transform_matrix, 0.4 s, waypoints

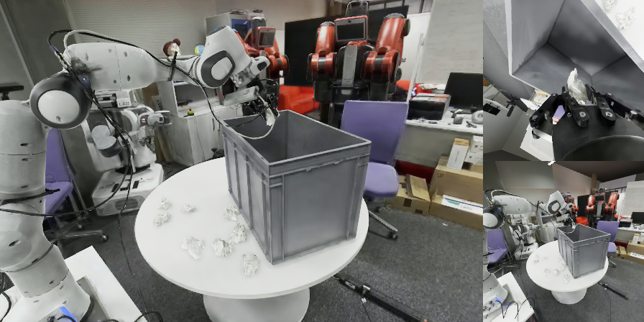R 768 -211 512, 51 -17 -84, -9 96 -25, 41. Camera 57 -757 742, 64 65 -41, 68 -73 -7
matrix: -0.855 -0.087 0.511 0.768 -0.201 0.964 -0.173 -0.211 -0.478 -0.251 -0.842 0.512; gripper: 0.041

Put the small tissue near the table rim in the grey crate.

matrix: -0.849 -0.122 0.513 0.776 -0.226 0.963 -0.145 -0.212 -0.477 -0.239 -0.846 0.509; gripper: 0.001
